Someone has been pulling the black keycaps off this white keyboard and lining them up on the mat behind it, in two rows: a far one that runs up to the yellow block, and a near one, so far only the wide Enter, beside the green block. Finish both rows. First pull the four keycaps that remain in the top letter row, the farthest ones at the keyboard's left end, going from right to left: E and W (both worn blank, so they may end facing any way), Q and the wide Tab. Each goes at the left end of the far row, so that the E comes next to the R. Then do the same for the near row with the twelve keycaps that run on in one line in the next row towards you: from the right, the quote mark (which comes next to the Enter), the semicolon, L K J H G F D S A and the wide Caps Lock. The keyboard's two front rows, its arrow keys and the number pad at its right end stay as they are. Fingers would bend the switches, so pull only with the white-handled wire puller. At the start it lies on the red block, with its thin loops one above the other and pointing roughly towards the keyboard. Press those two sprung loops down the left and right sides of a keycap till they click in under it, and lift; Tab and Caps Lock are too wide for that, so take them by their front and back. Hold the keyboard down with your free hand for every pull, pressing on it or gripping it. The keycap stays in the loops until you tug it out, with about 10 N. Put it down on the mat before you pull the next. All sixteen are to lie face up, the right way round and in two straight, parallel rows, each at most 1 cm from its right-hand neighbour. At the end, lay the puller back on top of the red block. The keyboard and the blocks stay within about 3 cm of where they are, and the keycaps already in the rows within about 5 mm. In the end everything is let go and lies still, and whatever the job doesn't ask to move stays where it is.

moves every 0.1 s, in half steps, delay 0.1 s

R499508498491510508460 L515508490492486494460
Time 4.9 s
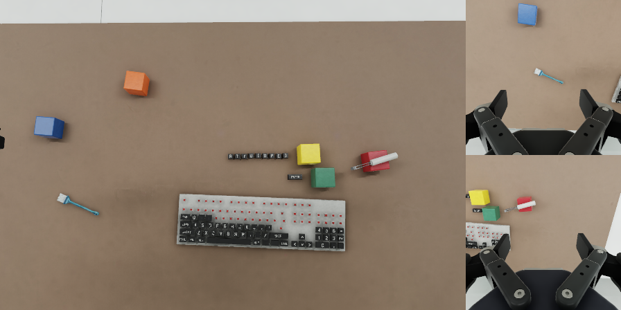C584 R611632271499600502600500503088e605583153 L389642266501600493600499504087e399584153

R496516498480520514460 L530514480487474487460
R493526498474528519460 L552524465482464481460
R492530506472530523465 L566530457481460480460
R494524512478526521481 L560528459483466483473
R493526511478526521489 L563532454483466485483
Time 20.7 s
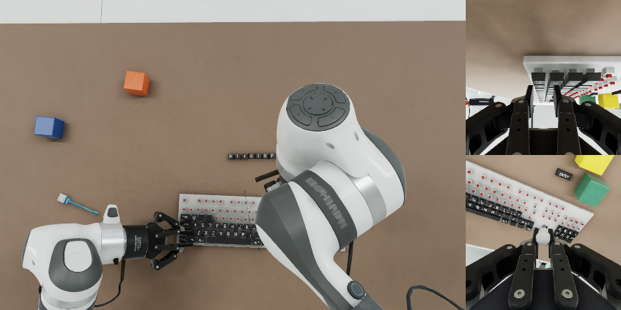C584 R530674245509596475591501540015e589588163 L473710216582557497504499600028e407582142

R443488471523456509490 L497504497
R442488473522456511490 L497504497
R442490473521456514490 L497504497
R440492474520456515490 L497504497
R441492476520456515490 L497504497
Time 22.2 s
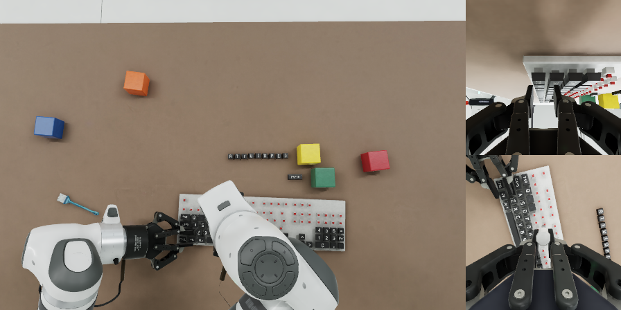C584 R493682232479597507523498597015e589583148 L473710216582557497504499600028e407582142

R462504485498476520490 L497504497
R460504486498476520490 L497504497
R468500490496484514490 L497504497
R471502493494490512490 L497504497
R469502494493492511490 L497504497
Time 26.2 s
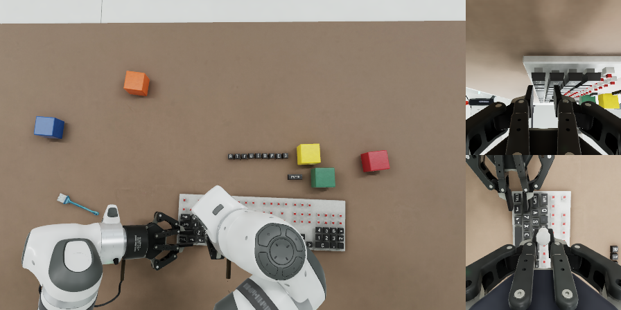C584 R485690229466594501505501600015e587584152 L473710216582557497504499600028e407582142

R497504503 L497504497
L497504497
R498504501 L497504497
R500510500 L497504497
R500516500 L497504497
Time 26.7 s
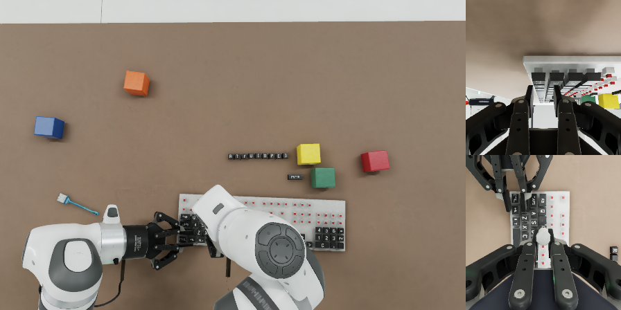C584 R485691230465594501505500600015e586585153 L473710216582557497504499600028e407582142

R499514498 L497504497
R499508498 L497504497
L497504497
L497504497
L497504497
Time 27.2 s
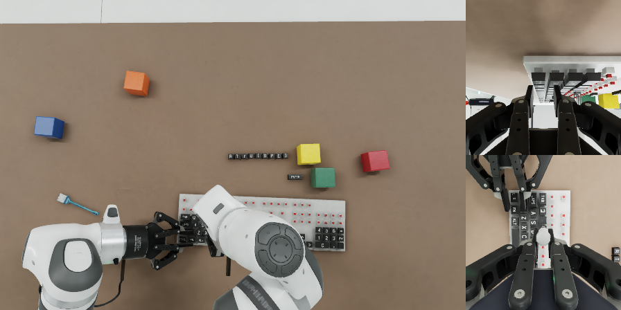C584 R485693230465594501505500600015e586585154 L473710217582557497504499600028e407582142

L497504497
L497504497
L497504497
L497504497
L497504497
L497504497
L497504497
L497504497
R500506500 L499508498
R503512500 L500510500
R503516500 L500512500
R503522500 L500512500
R503528500 L499512498
R504532502 L499512498
R506530501 L499512496
R506528501 L499512496
R504526499 L499512496
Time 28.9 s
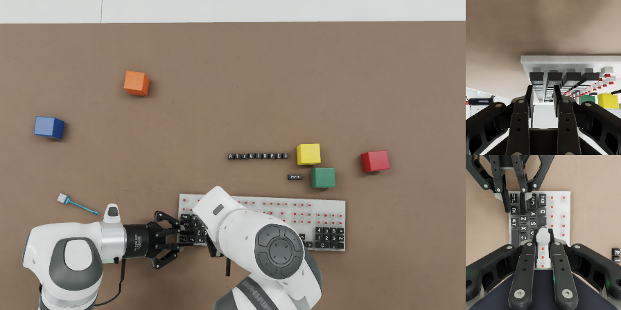C584 R485695229465594502505500600015e586585154 L474710217582557497504499600028e407582143

R503518500 L499512496
R501512502 L499512496
R501506502 L499512496
R503504503 L499512496
R503504503 L499512496
R501504502 L499512496
R501504502 L499512496
R501504502 L499512496
R501504502 L499512496
R501504502 L499512496
R501504502 L499512496
R501504502 L499512496
R501482502 L499512496
R500460500 L499512496
R500444500 L499512496
R500428500 L499512496
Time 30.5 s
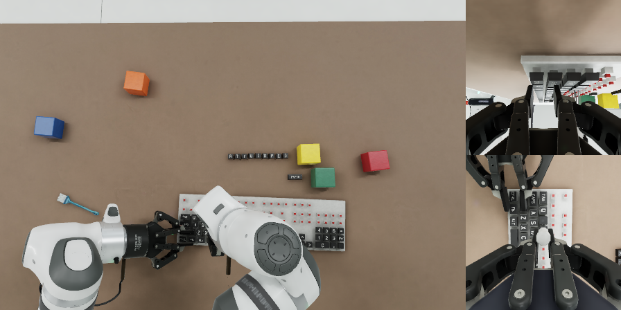C584 R485696230465594501505500600015e585585155 L474710217582557497504499600028e407582143

R502420499 L499512496
R504416499 L499512496
R503420497 L499490496
R508436494 L499468496
R509452492 L501454520498500501514
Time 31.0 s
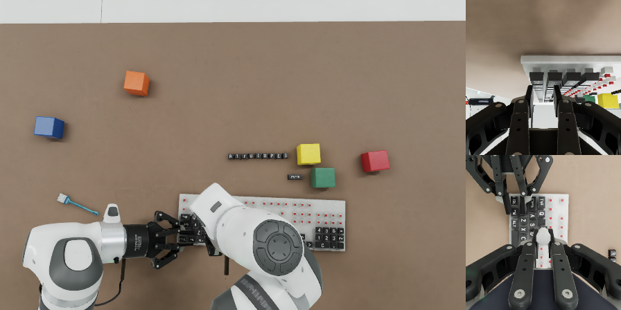C584 R484690231465594501504500600015e586585154 L474710217582557497504499600028e407582143

R511462491 L503440544498500501514
R511464491 L502442540498500501513
R509464492 L519448539
R508466494 L532458530
R506474495 L540466527496502501500
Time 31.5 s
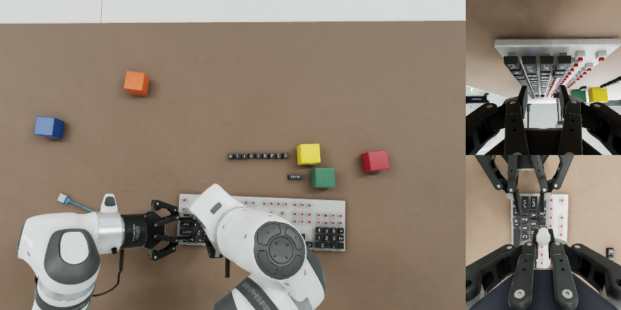C584 R485687230465594501504500600015e587584152 L474704225582557499503497600042e406582144

R503486495 L543470521494504502500
L538476515494504502500
R500506500 L535480508495504504500
R500510500 L534480501495502504500
R500508500 L533480496497502505500
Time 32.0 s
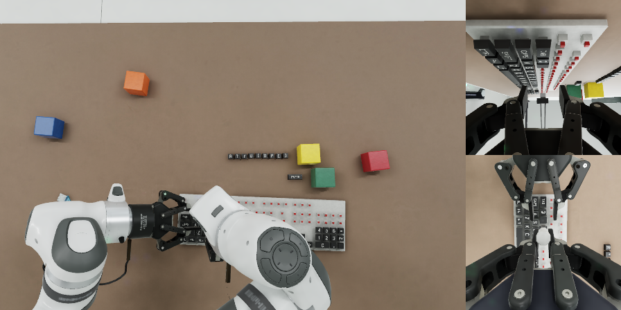C584 R485684229465594501505500600015e588584150 L479703229583556498504498600042e407583148

R498508501 L533478493497502505500
R497506503 L535476492497502505500
R497504503 L535476492
R495502504 L531476493
R495502504 L525478495
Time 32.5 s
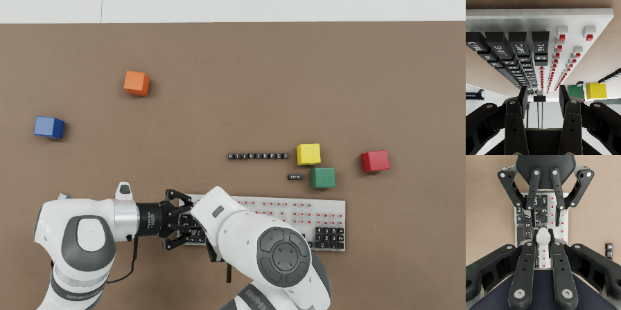C584 R486685229466594501505501600015e588584150 L483703229582557497505498600042e408583149

R495502504 L519478495
R495502504 L516478495
R495502504 L516476495
R495502504 L516476495
R497500503 L513478494
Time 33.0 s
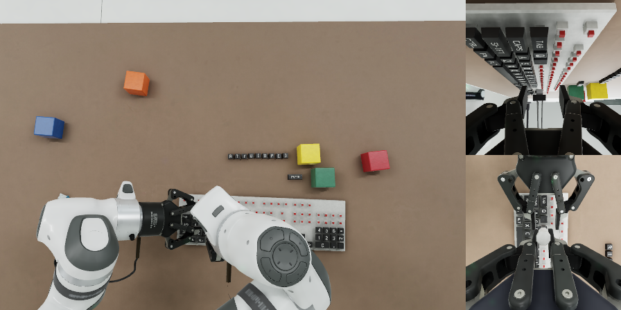C584 R486685229465594501505500600015e588584150 L484703230582557496505499600042e408583149

L506482492
L498486491
L494490492
L492492494
L492496491
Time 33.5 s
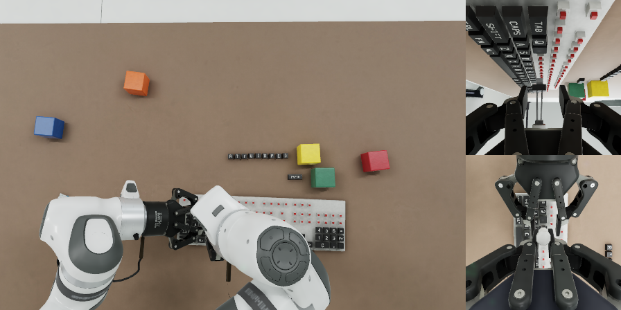C584 R485685230465594501505500600015e588584150 L486700230582557496505500600042e408583148

L492502491
L492504491
L495504494
L497502497
hold
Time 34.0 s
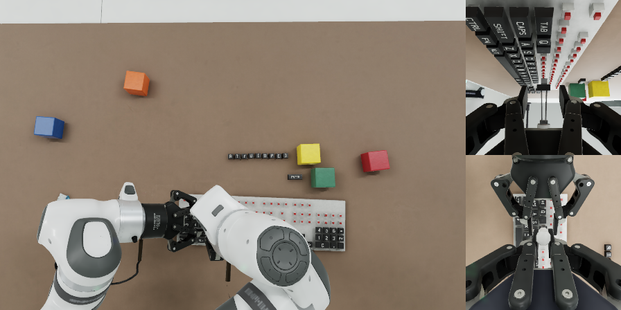C584 R485685230465594502505500600015e588584150 L485701229581558496505500600042e408583147

hold
hold
L500498503500500497460
L500498503500500497460
L500498503500500497460
L500498503500500497475
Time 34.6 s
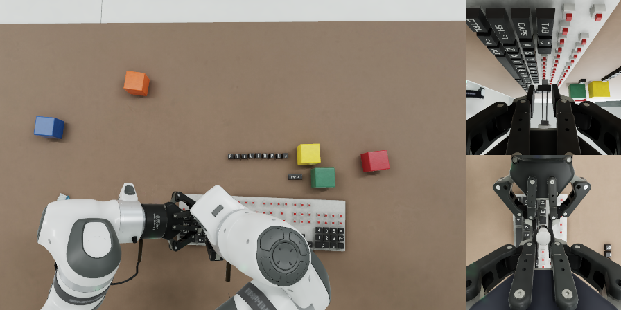C584 R485685230465594502505500600015e588584150 L485701229581558496505500600013e408583147

L501498502500500497487
L500498503500500497487
L501498502500500497487
hold
hold
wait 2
